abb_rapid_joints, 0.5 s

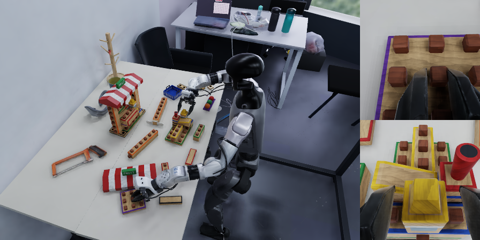R joints -54 -58 47 8 46 10 57, 296 -56 94, 7 87 -49, 100 -9 -2, 49. L joints -31 49 7 39 -47 22 11, 359 438 29, 72 49 -49, 56 -83 -1, 13. Camera 13 864 972, 23 -68 -70, -95 -31 0
T_ROB_R: MoveAbsJ [-54.3,-57.9,47.1,8.3,46.2,9.8,56.6], vmax, fine, tool0;
T_ROB_R: g_MoveTo 49.3;
T_ROB_L: MoveAbsJ [-31.1,48.8,7.3,39.3,-47.2,22.0,11.2], vmax, fine, tool0;
T_ROB_L: g_MoveTo 13.3;

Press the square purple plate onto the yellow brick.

T_ROB_R: MoveAbsJ [-36.3,-77.3,35.1,-2.2,62.3,4.0,48.2], vmax, fine, tool0;
T_ROB_R: g_MoveTo 49.9;
T_ROB_L: MoveAbsJ [-19.9,60.7,15.6,11.4,-60.3,41.8,12.5], vmax, fine, tool0;
T_ROB_L: g_MoveTo 0.4;
